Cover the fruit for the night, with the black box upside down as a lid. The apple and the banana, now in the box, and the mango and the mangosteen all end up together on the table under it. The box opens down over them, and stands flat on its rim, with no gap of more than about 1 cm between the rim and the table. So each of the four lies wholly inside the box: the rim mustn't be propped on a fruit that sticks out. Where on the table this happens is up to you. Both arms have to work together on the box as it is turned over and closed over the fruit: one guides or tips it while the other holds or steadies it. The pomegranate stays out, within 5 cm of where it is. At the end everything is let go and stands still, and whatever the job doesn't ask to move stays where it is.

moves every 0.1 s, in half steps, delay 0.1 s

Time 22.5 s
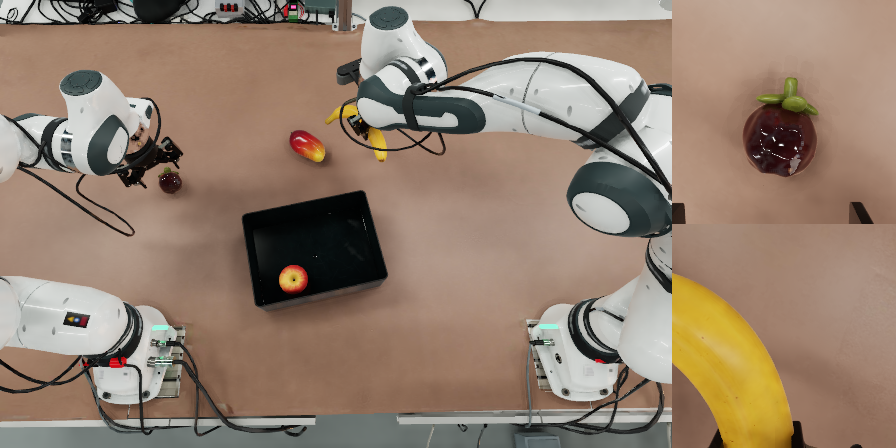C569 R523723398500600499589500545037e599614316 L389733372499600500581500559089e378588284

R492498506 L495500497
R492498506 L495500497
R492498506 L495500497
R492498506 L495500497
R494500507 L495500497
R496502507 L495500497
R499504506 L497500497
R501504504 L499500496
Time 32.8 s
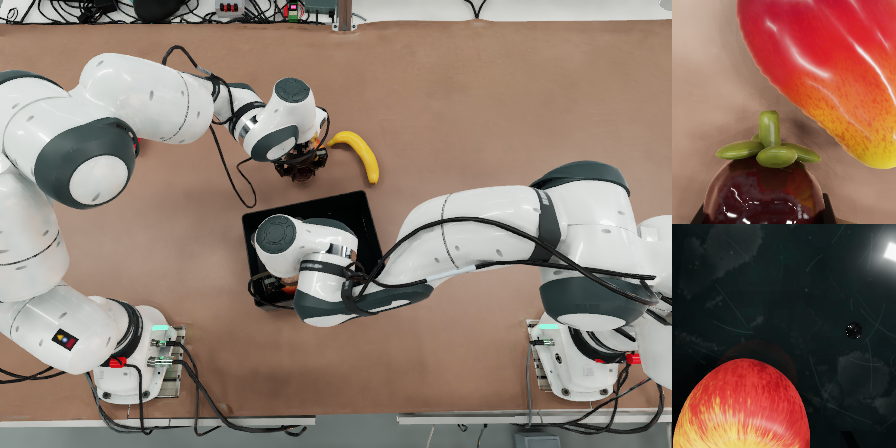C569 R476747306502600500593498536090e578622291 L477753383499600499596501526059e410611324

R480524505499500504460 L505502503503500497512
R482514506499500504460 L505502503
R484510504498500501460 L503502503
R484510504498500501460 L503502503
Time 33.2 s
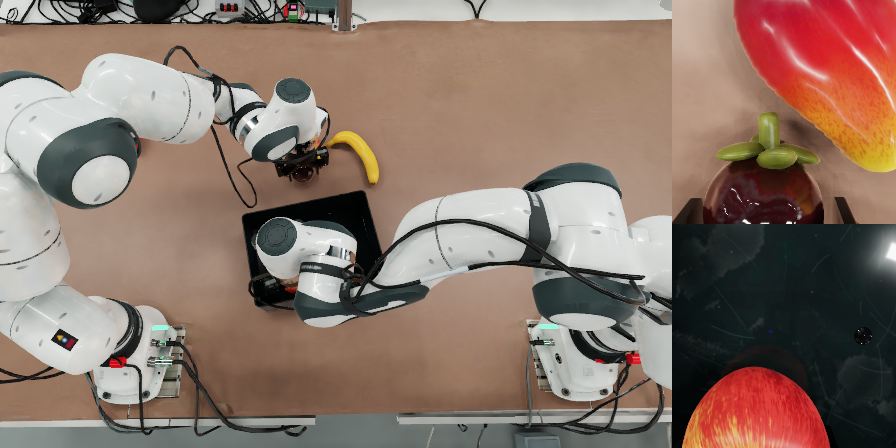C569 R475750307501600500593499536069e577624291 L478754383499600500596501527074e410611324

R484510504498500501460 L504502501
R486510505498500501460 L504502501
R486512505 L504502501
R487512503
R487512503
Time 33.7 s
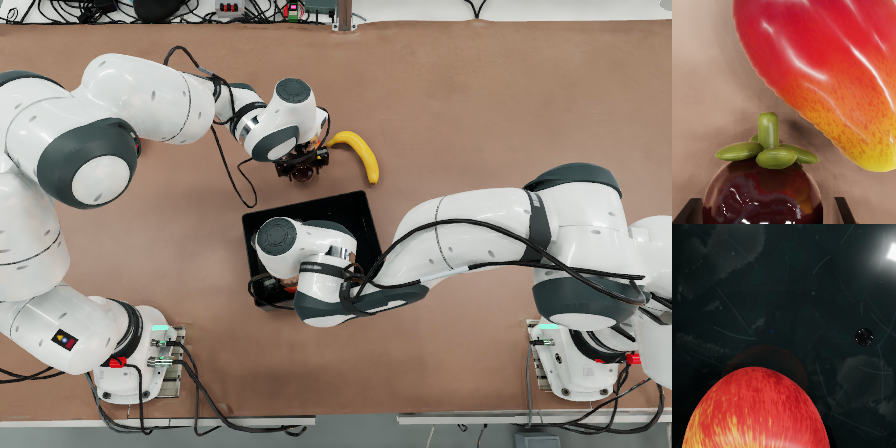C569 R475750307501600500593499536069e577624291 L478754383499600500596501527074e410611324

R487512503
R487512503 L498474500
R487512503 L497444497
R489510503 L495392497
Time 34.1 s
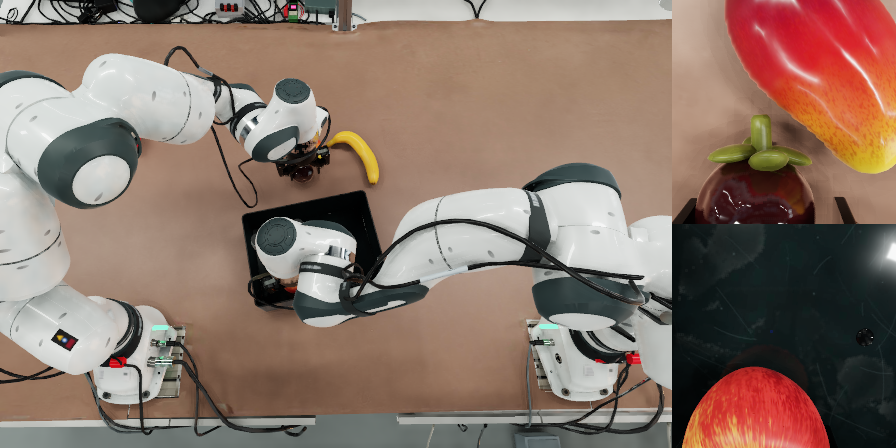C569 R475750307501600500593499536069e577624291 L479753384500600501596500527074e410610323

R489510503 L493344494
R494484509 L490306483
R497460514 L486290474
R502410517 L470318449493514488486
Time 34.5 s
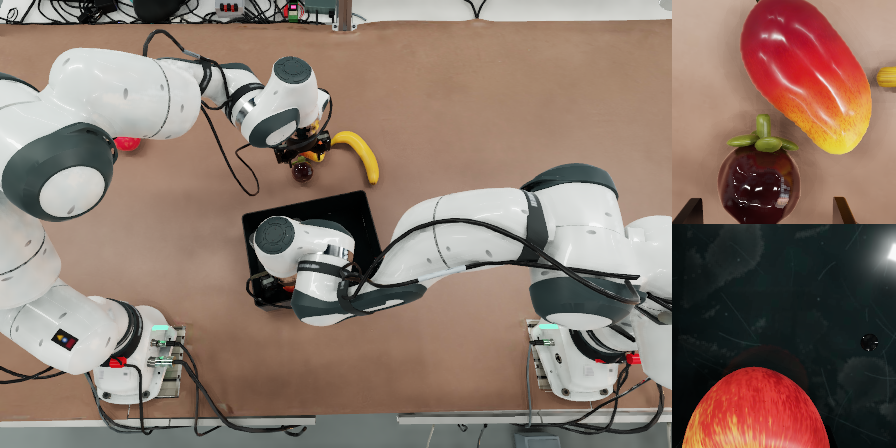C569 R474750308500600500593499536069e577624291 L479735386499600503596500528074e406604316

R510364517 L457356427491528477486
R514318508 L438414404491546465487
R519292499 L420456386490556458500
R536310530496486499490 L411482380494558453500
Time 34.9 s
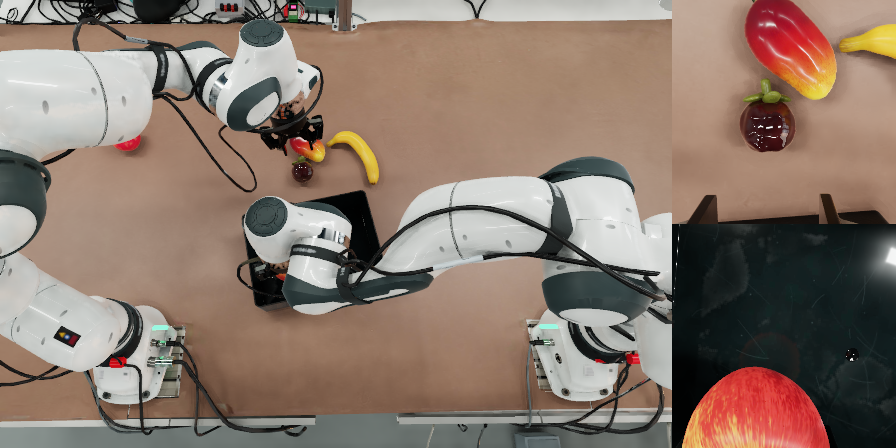C569 R472734312500600501594499534069e580620292 L476713378511599499598489514060e396594301

R537374526496486499490 L427490407499542465500
R549408560494482499490 L429490407503544464500
R558456595494476499490 L433486400502550459500
R570482630492468498490 L429484389500558451500
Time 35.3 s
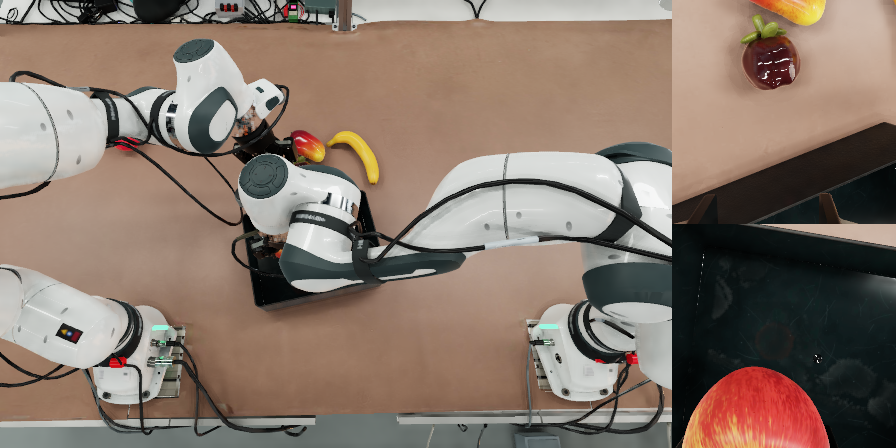C569 R475712320500600502592499539069e588612293 L466713365529595491595470490060e388589287

R577494652492466498490 L422484377499560446500
R581496659492464498490 L424478371498562444500
R578496654492464498490 L431474369499562440500
R572498646494464500490 L436472370499562438500
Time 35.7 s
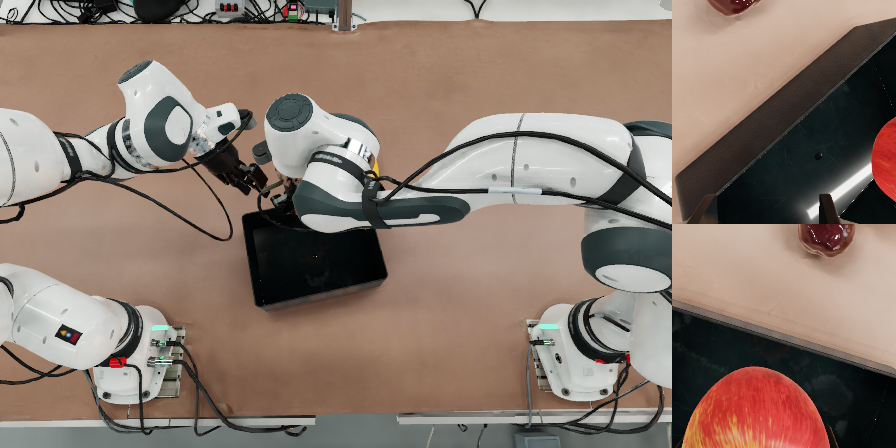C569 R485711346501600502585498552069e591612301 L453714349545586476578449464060e380588278

R564498645494464500490 L442472372499562438500
R557500647494464500490 L444472374500560436500
R546508634494464500490 L449482384500560436500
R537516621494466500490 L449492394501558438500
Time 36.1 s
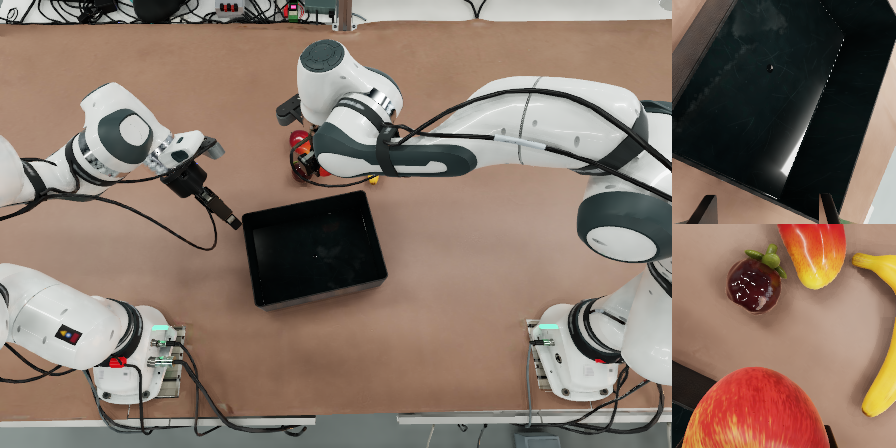C569 R497711372501600502575498566069e595613309 L442714330556570456546430446060e374588274

R521534580494472500490 L456514414503548449500
R507546543494476500490 L463536435502538459500
R495536511494482500490 L476550459501526473500
R489520495495488503490 L486556474499516481500
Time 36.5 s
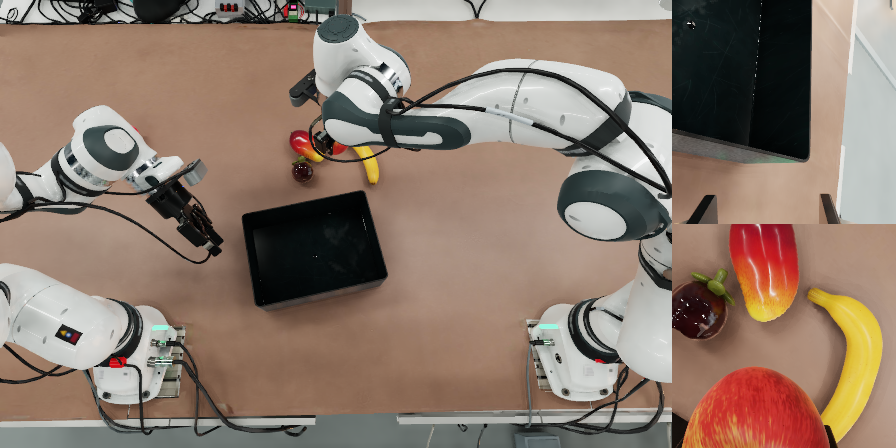C569 R502717386502600501567498574069e594618316 L435717317558558443516423438060e373588278

R486502492497490503490 L495538488499508487500
R487492493497492503490 L502520500502504490500
R489490493497492503490 L508502510504500491500
R492492492497494503490 L513490516505498489500
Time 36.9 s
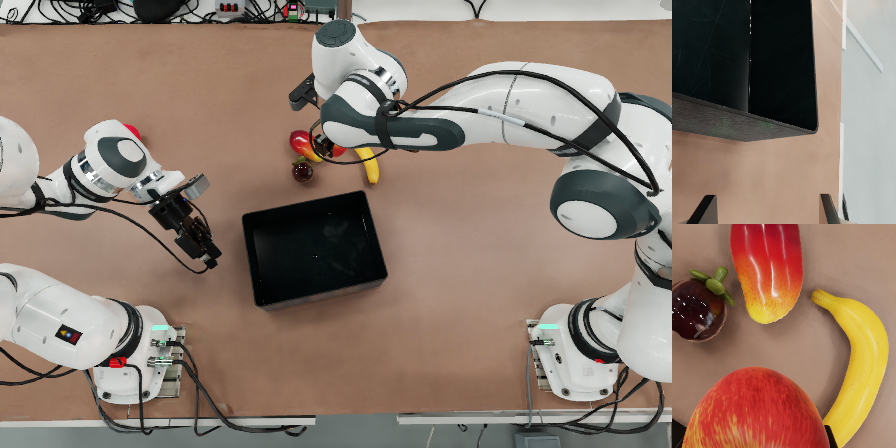C569 R502719386502600501566498575069e593620317 L432724313556555438511421440060e377589286

R492494490497494503490 L513488514505498489500
R492494490497494503490 L514488512505498489500
R492494490497494503490 L514488512505498489500
R492494490497494503490 L512488509505498489500
R492494490497494503490 L512488509505498489500
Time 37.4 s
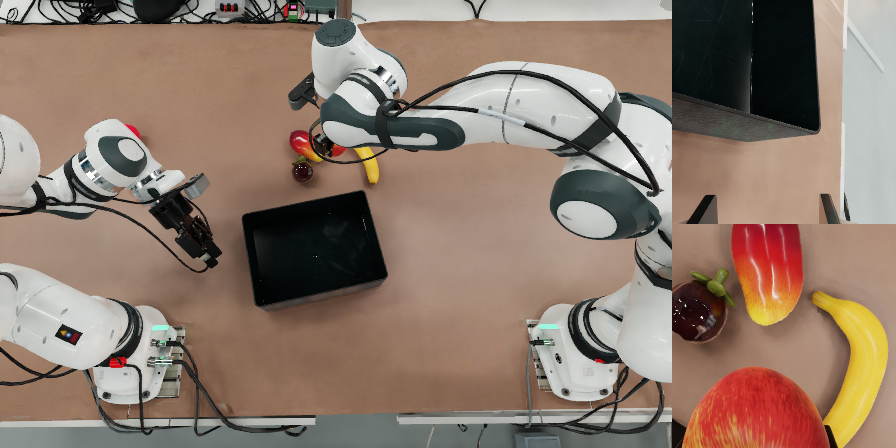C569 R502719386502600501566498575069e593620317 L432724313556555438511421439060e377589287

R494494492497494503490 L512488509505498489500
R496494493 L512488509505498489500
R497496495 L512488509505498489500
R499496496 L512488509504498491500
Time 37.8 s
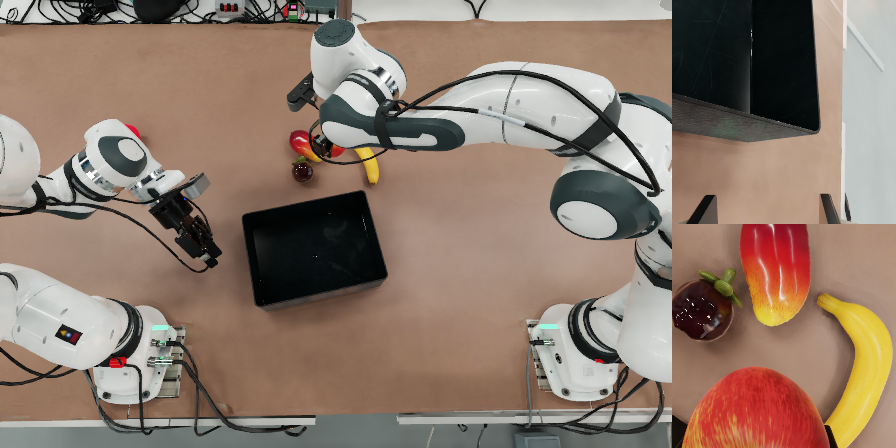C569 R501718386501600501564499577069e593620317 L432724313556555438510422439060e377589287

R499496496 L512490509502498492500
R499496496 L509490504501498494500
R499496496 L508492502
R499496496 L508492500
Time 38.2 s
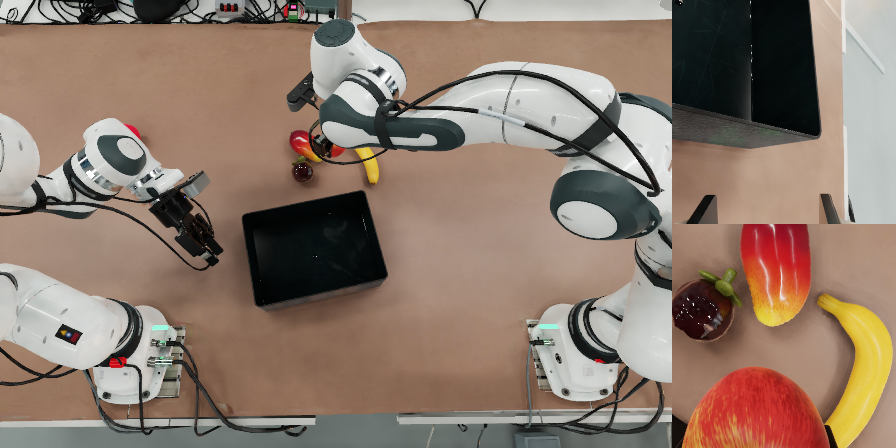C569 R501718386501600501563499577069e593620317 L432724315557555439508422437060e377589287

R501498496 L508492500
L506492500
R502498499 L506492500
R504498499 L506492500
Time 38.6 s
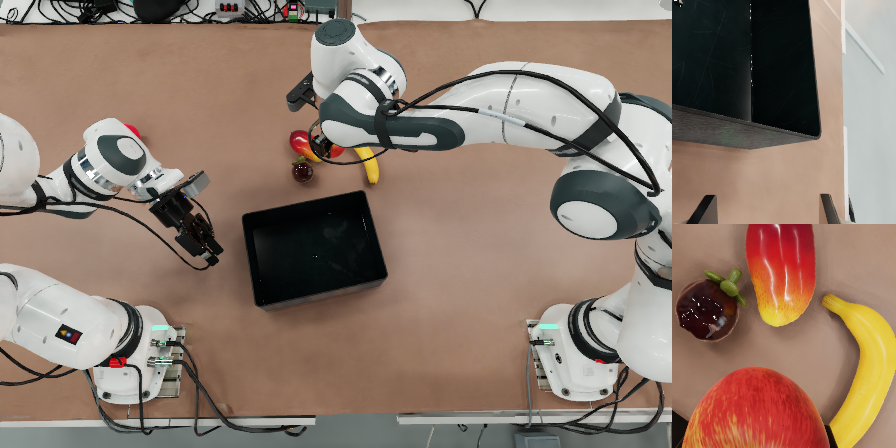C569 R500718385500600500563500577069e593620317 L433724315558555439508422437060e377589287

R504498499 L506492500
R504498499 L506492500
R504498499 L506492500
R504498499 L504494499
R504498499 L502496499
R504498499 L502498499
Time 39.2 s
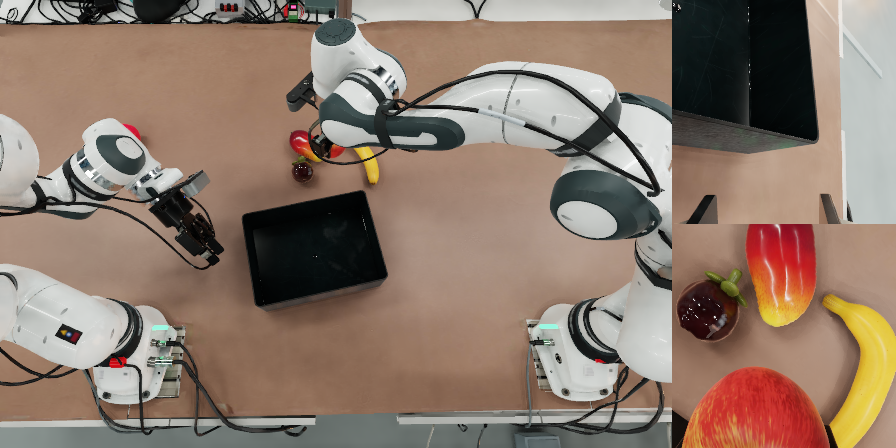C569 R500718386500600500563500577069e593619317 L433723315559554440507422438060e377589287

R504498499 L502498499
R502498499
R503498497
R503498497
R503500497
R503500497
R503530497
R503562495
R503598495
R503624497
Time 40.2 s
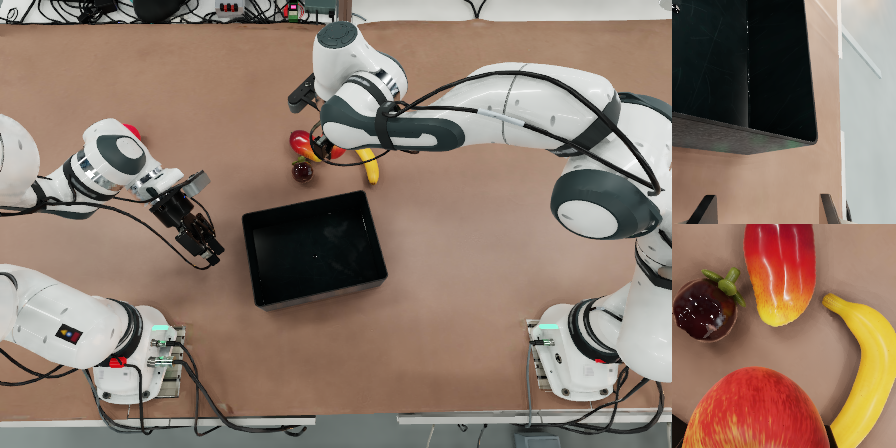C569 R501721385500600500563500577069e593620317 L433723315559554440507422438060e377589287

R500630500
R497624503
R496604507
R496584507
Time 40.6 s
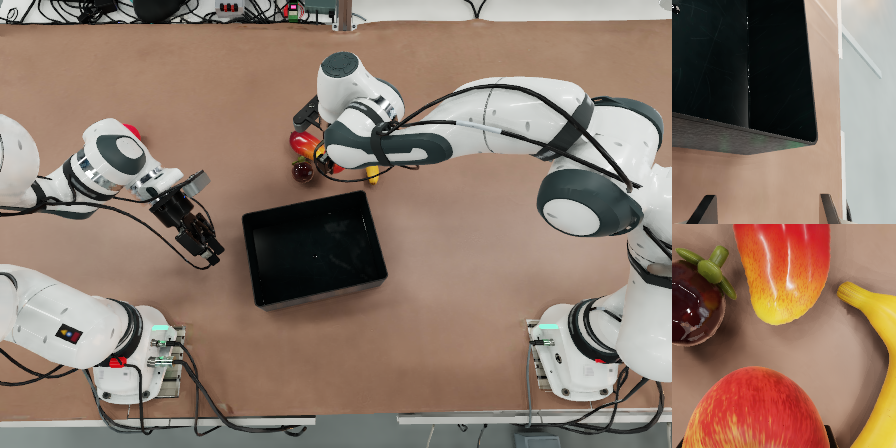C569 R502738384500600499563501577069e591624319 L433723315559554440507422438060e377589287

R496568509
R496558509
R496546509
R496540509
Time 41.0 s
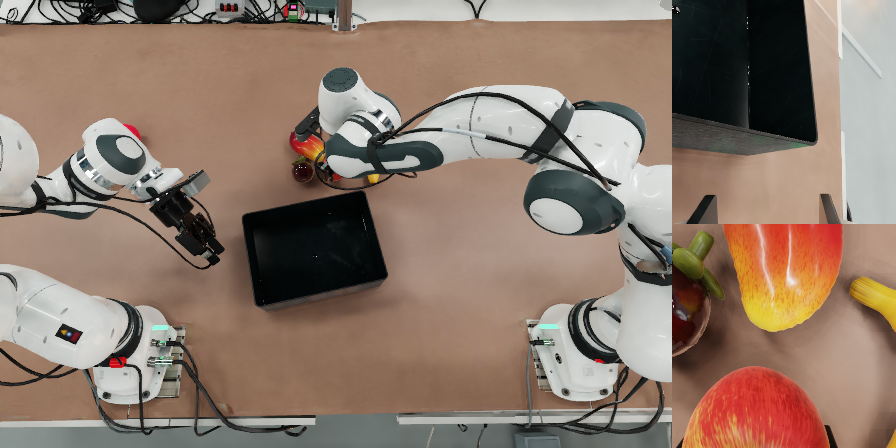C569 R502748384499600498564502577069e589628321 L433723315559554440507422437060e377589287

R496532509503500497521
R496526509503500497521
R493492511503500497521
R493460513502500499516
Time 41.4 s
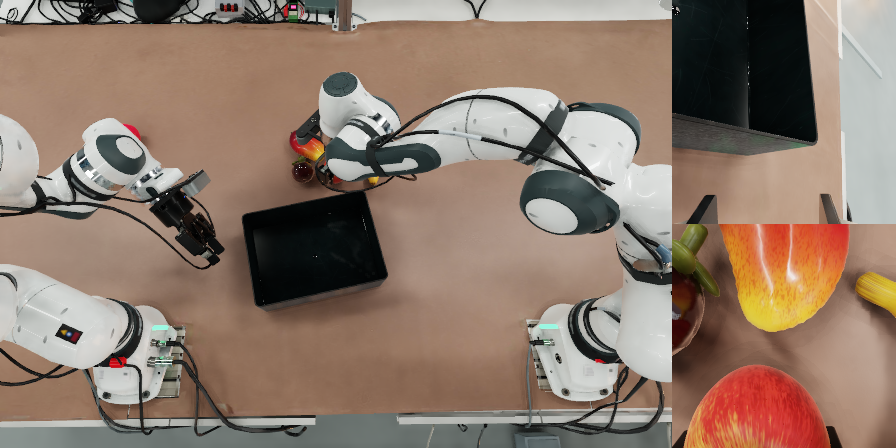C569 R502750383499600498564502577080e589629322 L433723315559554440507422437060e377589287

R493410511
R499366506
R507332496
R516316486
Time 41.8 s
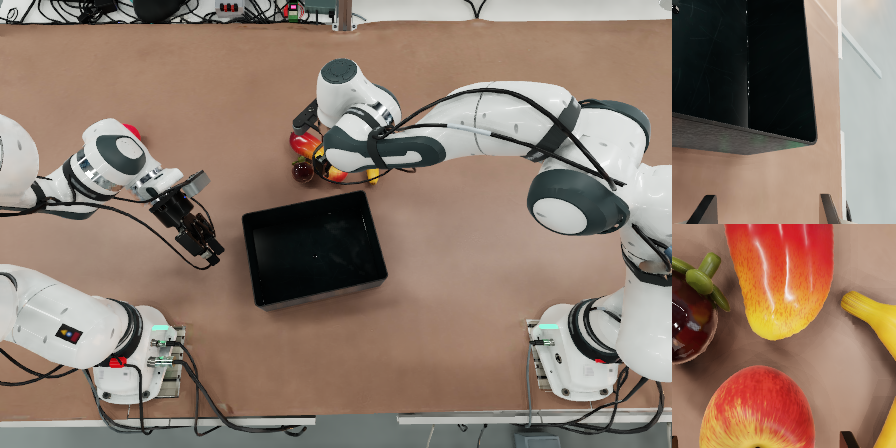C569 R501738385498600499564502577090e591625320 L433723315559554440507422438060e377589287

R535348459492486506471
R551386437483474518471
R578440406472460528471
R601478390469454533486
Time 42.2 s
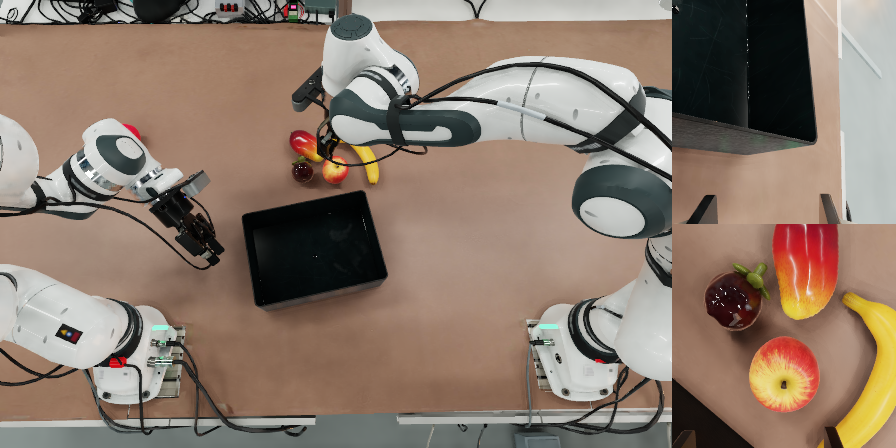C569 R502714380492599494556510582068e600613315 L433723315559554440507422438060e377589287

R612498378468450537500
R615504373469450540500
R615502366471448542500
R611498367473450543500
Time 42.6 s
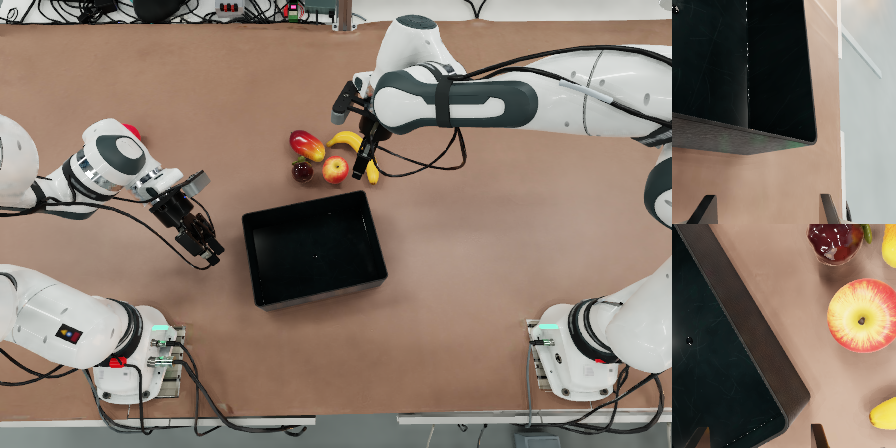C569 R516712363475592470528536589061e614602310 L433723315559554440507422438060e377589287

R606504370471448540500
R598510376469448540500
R576528398475458533500
R558546420479468526500
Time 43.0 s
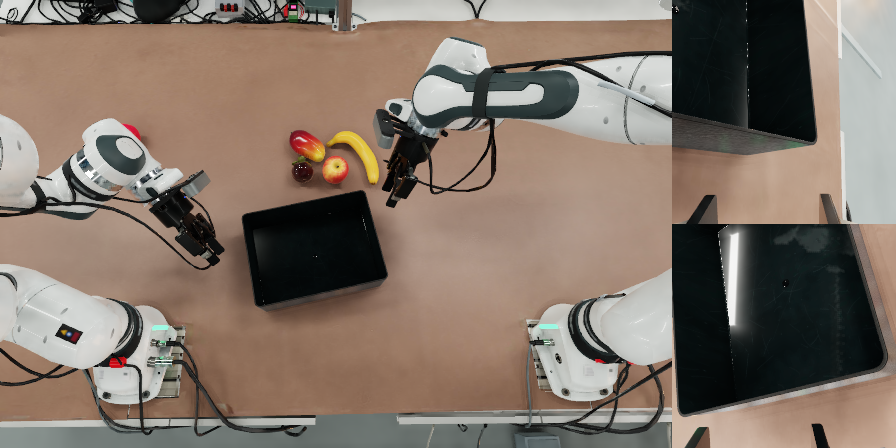C569 R531713345467579449494553585061e622597305 L433723315559554440507422438060e377589287

R534556447488482514500
R516558463492490506500
R499542481495496503500
R489528493
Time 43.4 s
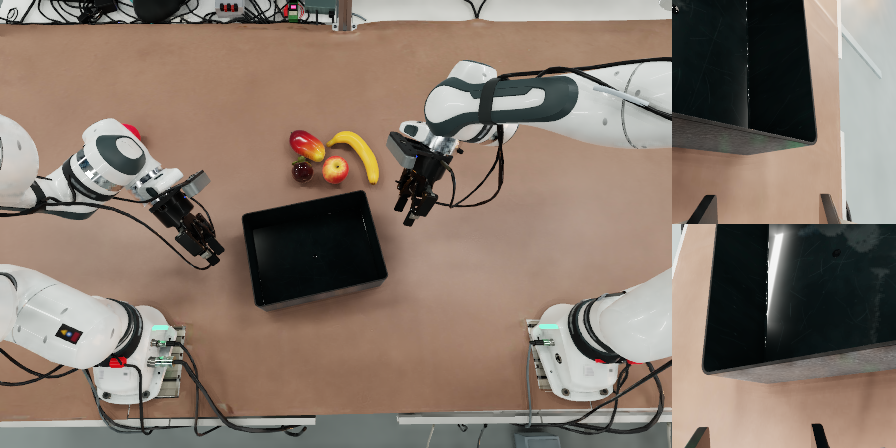C569 R539720337466573441481556580061e623597306 L433723315559554440507422438060e377589287

R488516499
R487510501
R487508503
R489508503
R489508503
R489508501
R489508501
R489508501
R489508501
R489508501
R489508503
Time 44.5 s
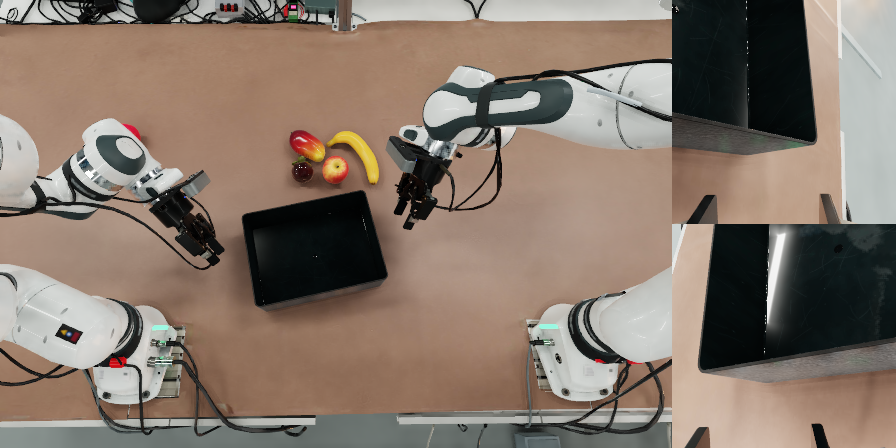C569 R539722336466573440480557580061e623597307 L433723315559554440507422438060e377589287

R491506504
R493504504
R492500506
R492498506
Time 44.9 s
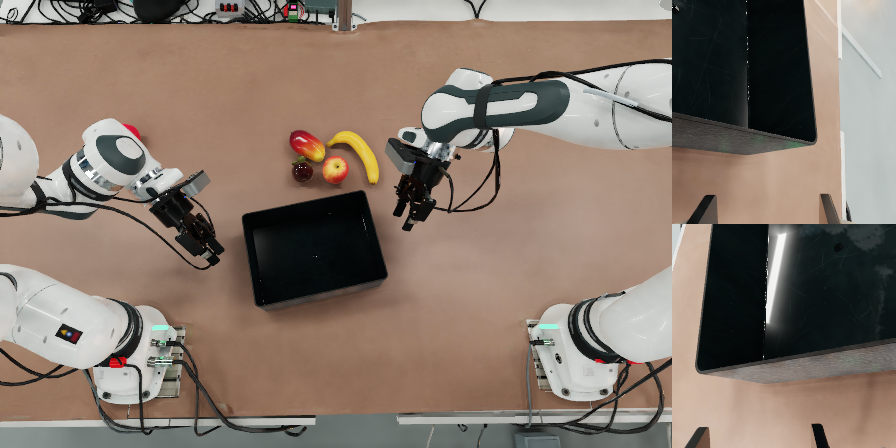C569 R538723336466572440480557580061e622598307 L433723315559554440507422438060e377589287

R492498506
R492498506
R492498506
R492498506
R495500503
hold
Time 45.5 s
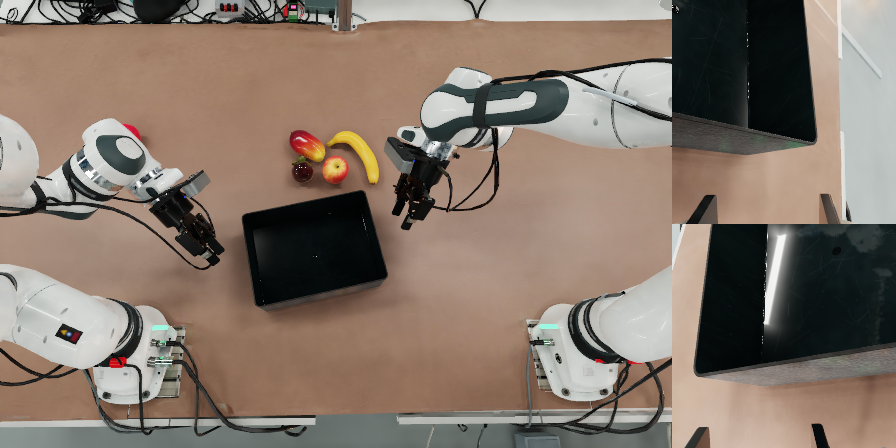C569 R538723336466572440480557580061e622598308 L433723315559554440507422438060e377589287

hold
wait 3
R499518496 L501520502
R499538489500502500500 L503540505500502500500
R494566490 L509568504
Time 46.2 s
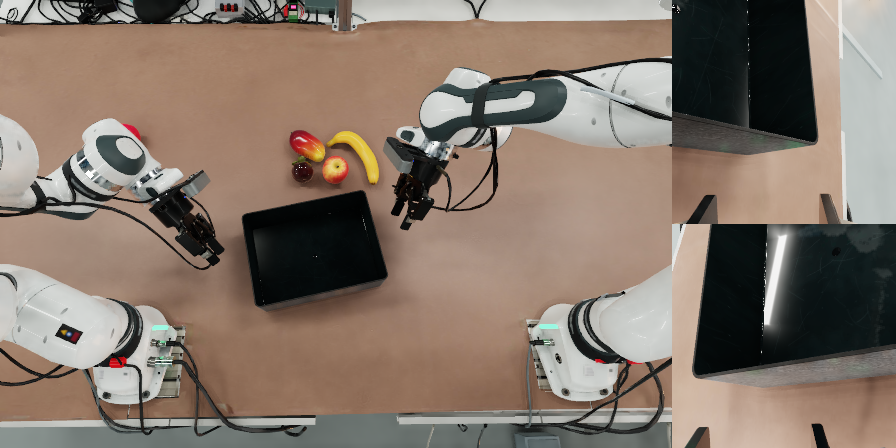C569 R537724336466572440480557580061e622599309 L433723315559554440508422437060e378589287

R492590490 L516592502
R495580488 L515590500499508498500
R485582488 L522598502496510499500
R474578487 L531598508497508497500
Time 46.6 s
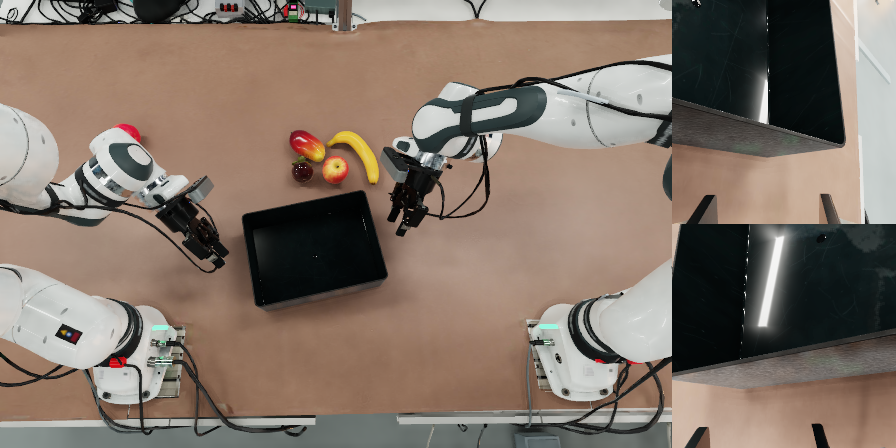C569 R536735336465572440481557580061e619602315 L435731315560555442509423437060e381590295

R475554492 L528578511499508498500
R467542493 L531568508499508498500
R462530494 L535558509499508498500
R460518496 L539542510500508498500
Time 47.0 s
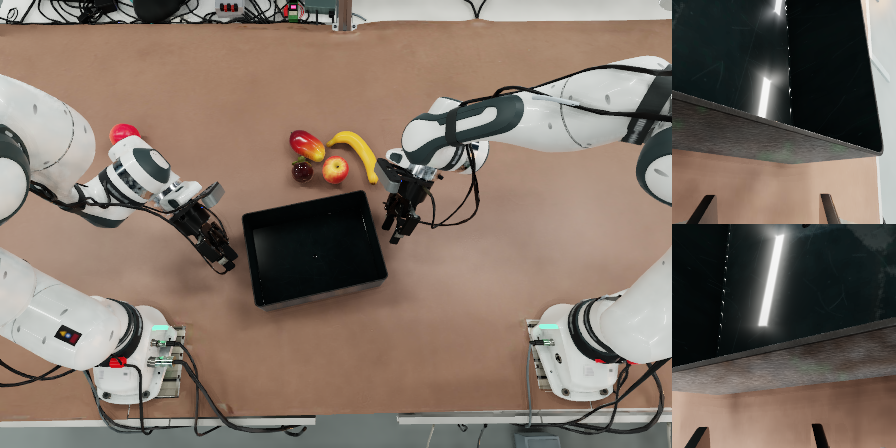C569 R533743334465572439481558579061e616607320 L438740316559554440509422438060e388594306

R460510494 L539532508500508498500
R463504492 L539526508501506496500
R465502493 L535522507500506498500
R474502495 L526522505
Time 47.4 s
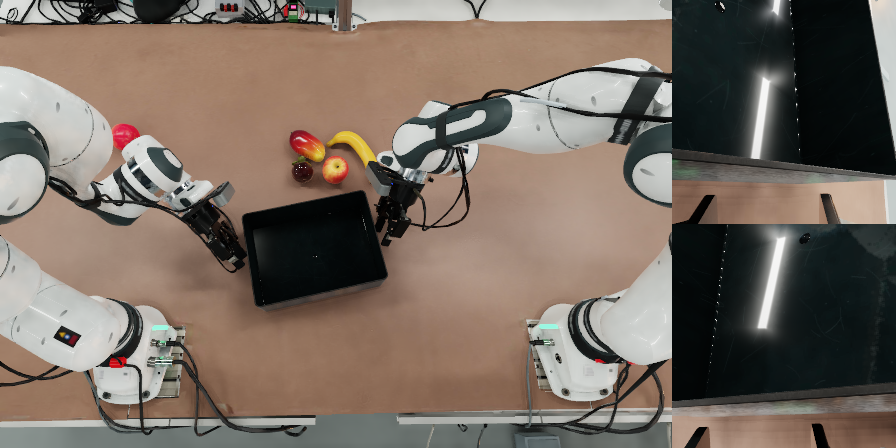C569 R528745333465571439479557579061e613609322 L443742317559554440508422438060e391596309

R478502496501504494500 L522522502
R478502496500504494500 L522522502
R472500495501504494500 L528520503
R469500494 L534520505
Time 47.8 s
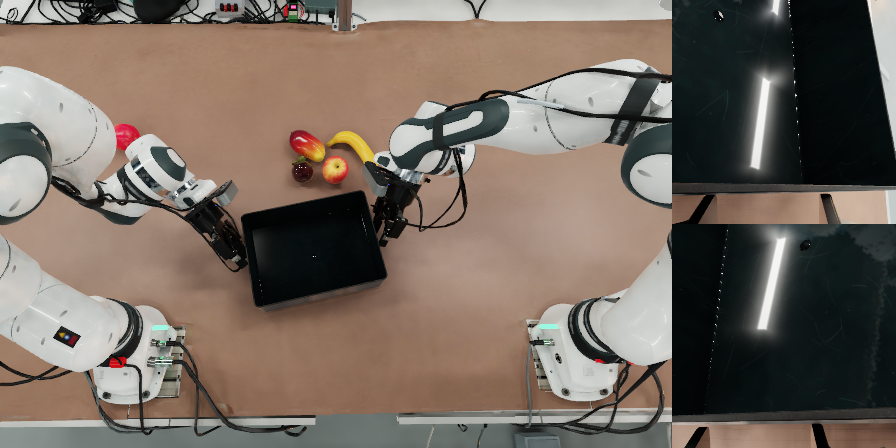C569 R526745333465571439479557579061e613610322 L445742318559554440508422438060e392596309

R463500492 L540518506
R458500493 L544518507
R458500493 L544518507
R458500493 L544518507
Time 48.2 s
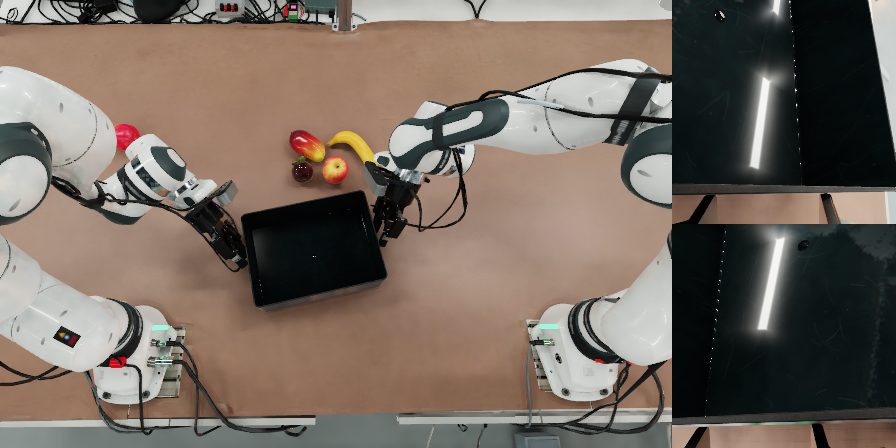C569 R526745333465571439480558579061e613610322 L445742318559554440508422438060e392596309

R458500493 L544518507
R458500493 L544518507
R458500493 L544518507
R458500493 L544518507
R458500493 L544518507
R458500493 L544518507
R458478493 L544496507
R460456494 L544474507
R460418494 L544438505501506496500
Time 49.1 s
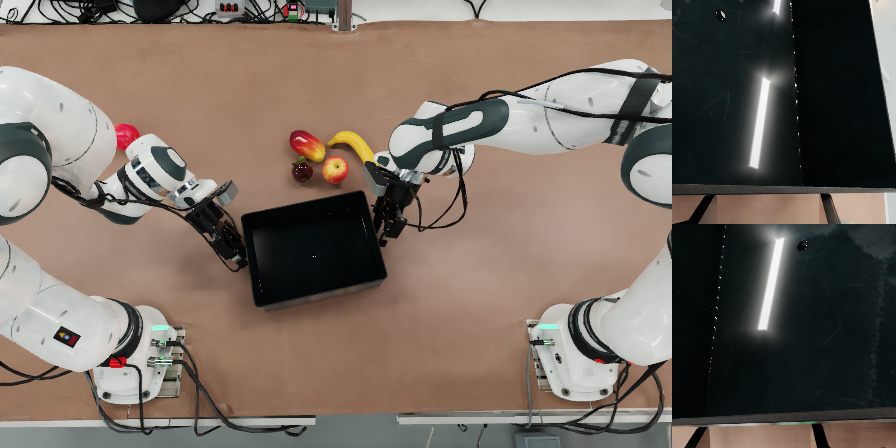C569 R526745333465571439481558579061e613609321 L445742318559554440509422439060e391596308

R461382492 L542400505503506497500
R463350491491502502500 L544366507493500488500
R464332489480506505500 L545346510484492481500
R465336493469512509500 L545344518474484473500
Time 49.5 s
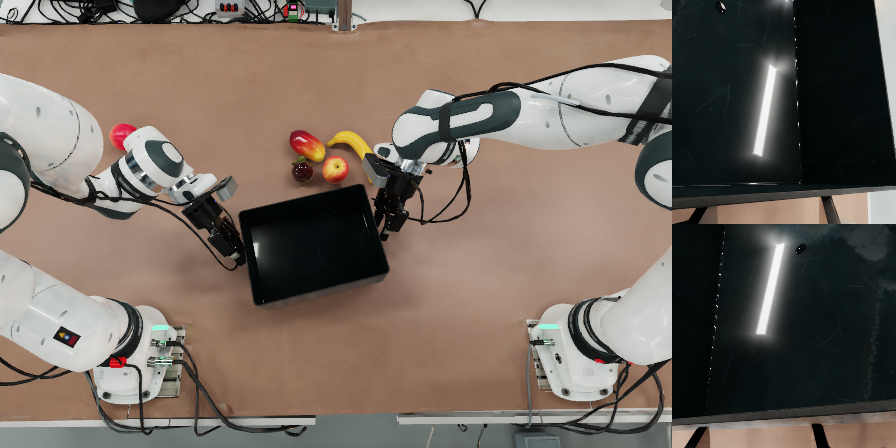C569 R526734334465570438481560578061e615606318 L446733317558553438510420441060e388593302

R459346498462518511500 L539352526468480471500
R456362503456524511500 L535368534464478470500
R455376507454524511500 L535378540460476471500
R460388510452526508500 L543388550460474471500
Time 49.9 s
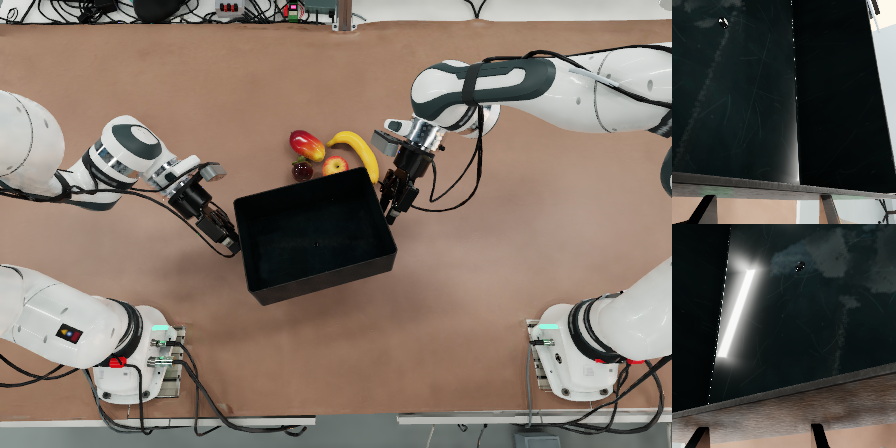C569 R527714336457556429483572567061e621603316 L447714318569536438506411455060e382590294

R463398515451526506500 L547396558457472473500
R464410520450528504500 L548408564457472474500
R463422524450528504500 L549420568455472476500
R460438527448528501500 L546436572454472480500
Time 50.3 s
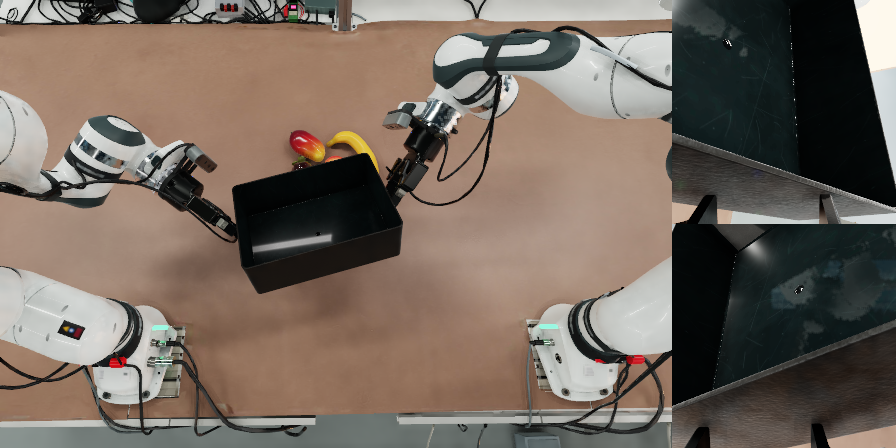C569 R528700340446537424486585551061e625603318 L449700322580517443502403474060e380590295

R460450529448528501500 L547448576452470479500
R459464531447530499500 L544464577451470483500
R459474531447530497500 L544476579450470485500
R461484531448530495500 L543486581452472488500
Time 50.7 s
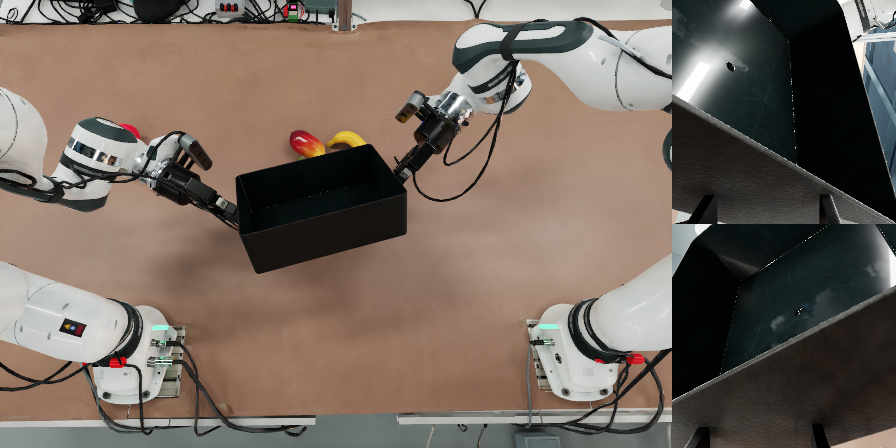C569 R529694347434517427490594531061e628605323 L451692329589500454498400496060e380591300

R462490527448528495500 L543494581451472489500
R465494524448528493500 L541498581451472491500
R466494518449526491500 L540500578450474493500
R467494516449526491500 L538502576450474495500
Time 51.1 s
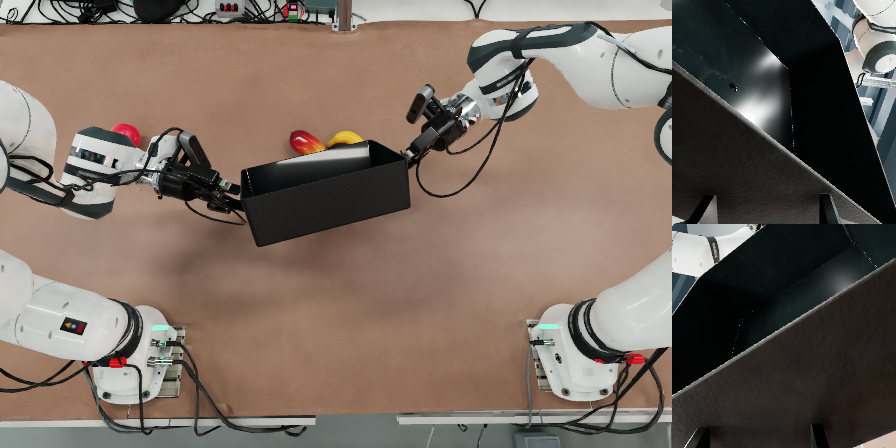C569 R530693355423501436493599509061e630609328 L453691339594488469494402519060e381594306

R470492513449524489500 L537502573451474498500
R470490511449524489500 L538502570451476500500
R470488511449522489500 L539502566452476502500
R471490509450522487500 L539504566453478506500
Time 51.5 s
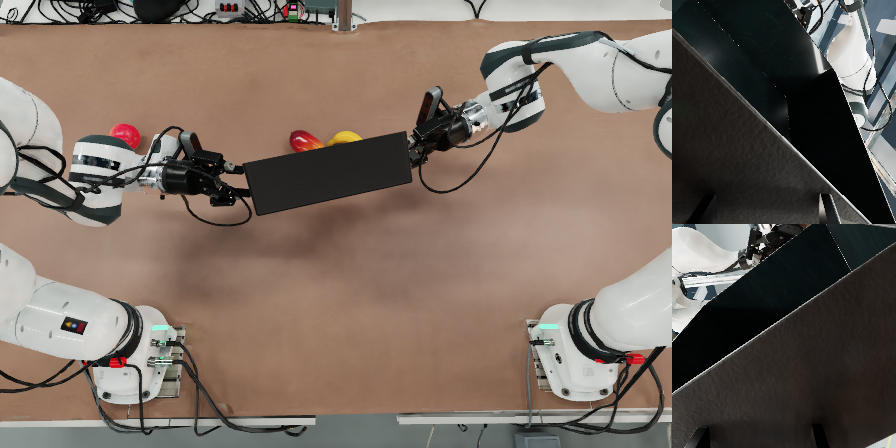C569 R532694363413490451496599486061e633611331 L454690349598483486490410542060e381595309

R473490510450522487500 L540506562454478509500
R473492510450522485500 L541504558455482513500
R475490508451522483500 L546498553455484513500
R476486506451520481500 L547494549457486516500
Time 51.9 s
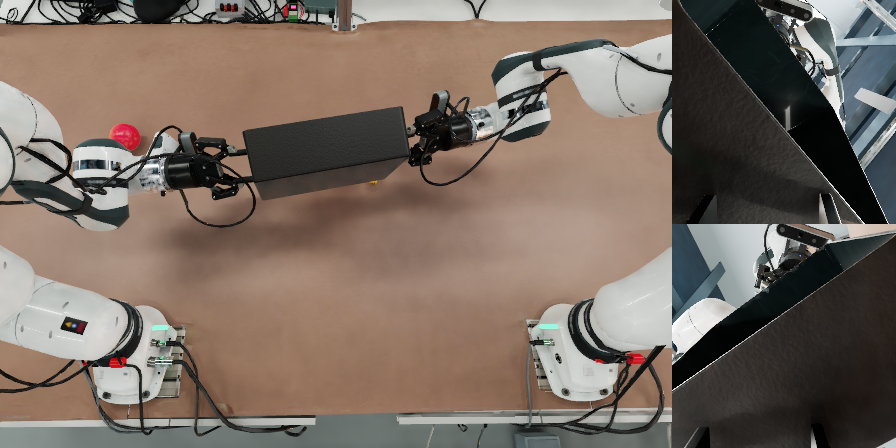C569 R533694371407484468497593464061e635611331 L455692359599486503487423562060e381594306

R477482502451518481500 L548492545456486518500
R477476500452516479500 L547492541456488518500
R478474496452516477500 L548490539456490520500
R477472494453514475500 L546490537456492520500
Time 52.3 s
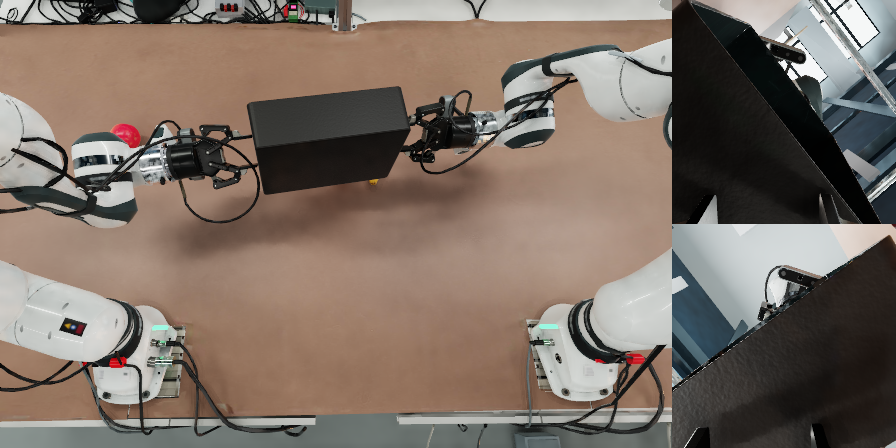C569 R534696379402485485497582443061e635609329 L456692369599498515487439578060e380591298

R477472494453514475500 L546492537456494520500
R479470495453514475500 L548494539455496522500
R478472496453514475500 L550496540455498522500
R480474497453514475500 L552496540457500524500
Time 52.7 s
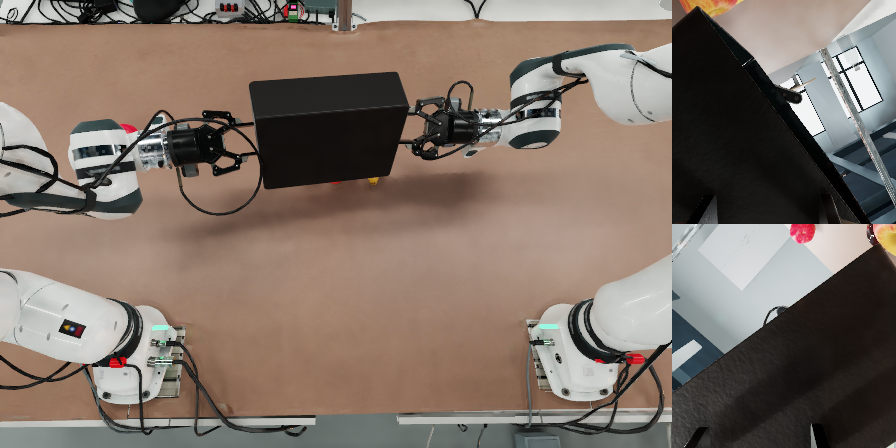C569 R534696385400494498498568426061e635604323 L457692376597513521486459590060e378589289

R479474495453512475500 L552498538457504524500
R478476490453510475500 L553500536456508526500
R474476489453508475500 L553502536456510528500
R474478489453508475500 L553510534456510528500
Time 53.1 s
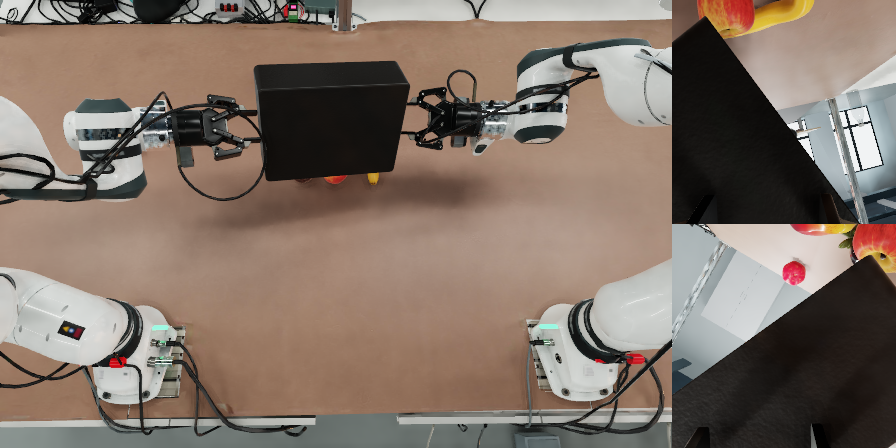C569 R536696392400507507497550413061e635600317 L458691383593529520485479597060e378589285

R473478491452508477500 L554516532456512528500
R473482491452506477500 L556528531455514530500
R471486493453504475500 L556538531453516529500
R472490497453500475500 L558550531453518529500
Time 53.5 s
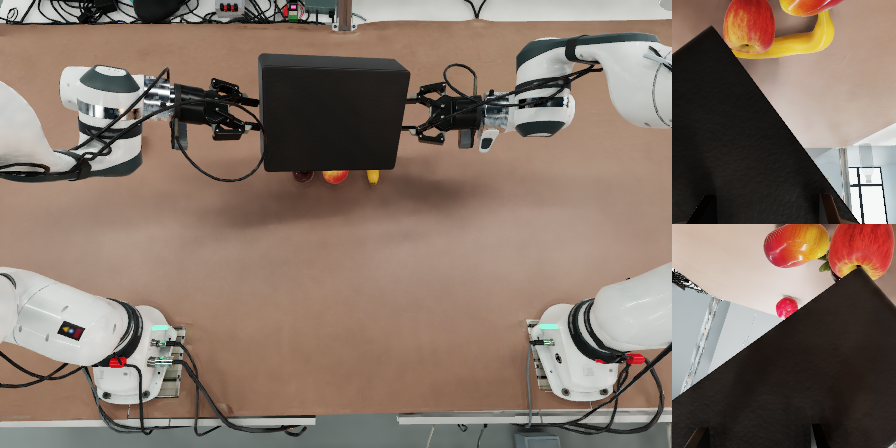C569 R537698395403521511495529404061e633598312 L459689388588545512486500599060e380589287

R471492499455500476500 L558560529453518529500
R469496500455498476500 L558564525451520529500
R468500498453498475500 L558564523449522528500
R464504497453496475500 L557564519450524526500
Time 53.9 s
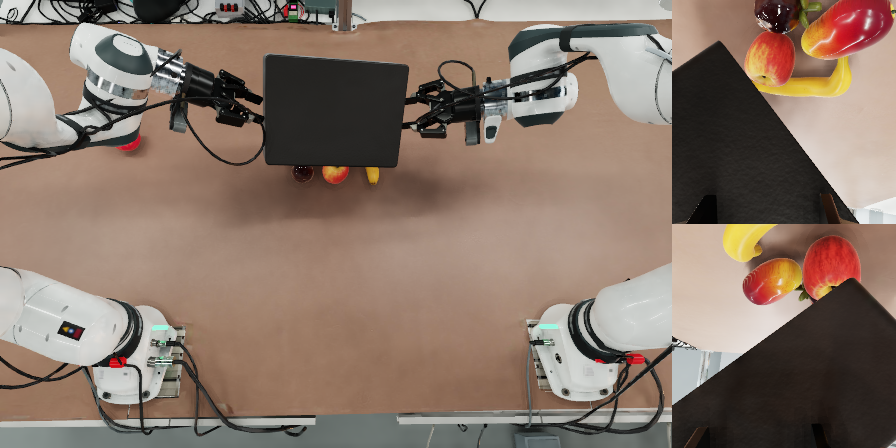C569 R539701398407537506495505400061e633598312 L460693394580560496487523596060e383591297

R459508498452496477500 L556562516450526526500
R455512499452494477500 L550564513448526524500
R452518500452494477500 L549564509448526524500
R452520500452494479500 L546564506449528522500
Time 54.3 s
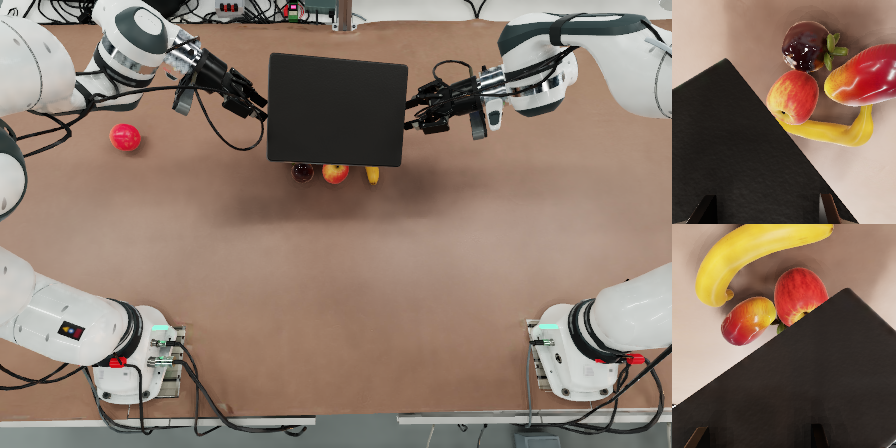C569 R540704398413549497496486401061e632599313 L460697396572567479488541590060e387595308

R451518500456494480500 L547562502451528521500
R451508500462494486500 L548554498461524515500
R452504500466494487500 L549548494464524513500
R452500500466494487500 L548544490464524511500
